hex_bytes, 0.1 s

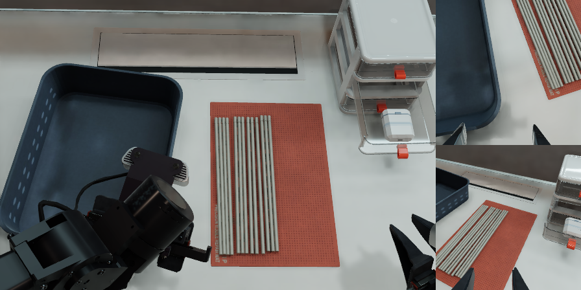R 259 642 248, -41 33 85, 90 1 44, 27. L -53 689 269, 14 83 54, 96 1 -28, 48. Camera 861, 4 87 49, 100 -5 0

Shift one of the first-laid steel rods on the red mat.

800800800800800800AF37E97ED7E87F98008056E1
